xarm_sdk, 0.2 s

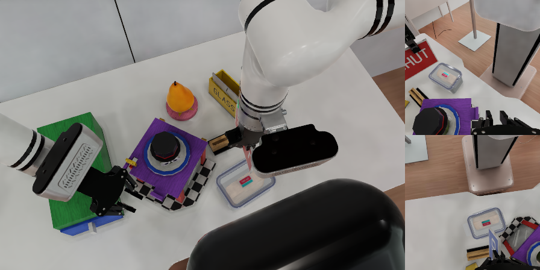R 275 -105 238, 4 -8 -100, 14 99 -7, 4. L 266 132 194, -35 -46 -82, -67 74 -12, 21. Camera 99 56 767, 38 -15 -91, -36 -93 0
right.set_servo_cartesian([274.8, -104.6, 237.9, -175.8, 2.8, 172.3])
right.set_gripper_position(52)
left.set_servo_cartesian([266.1, 131.7, 194.4, -171.5, -34.3, -142.6])
left.set_gripper_position(286)

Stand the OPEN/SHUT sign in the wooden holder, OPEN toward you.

right.set_servo_cartesian([287.5, -118.0, 238.2, -176.9, 2.9, 157.6])
right.set_gripper_position(0)
left.set_servo_cartesian([252.9, 182.0, 166.5, -172.0, -34.2, -141.7])
left.set_gripper_position(295)
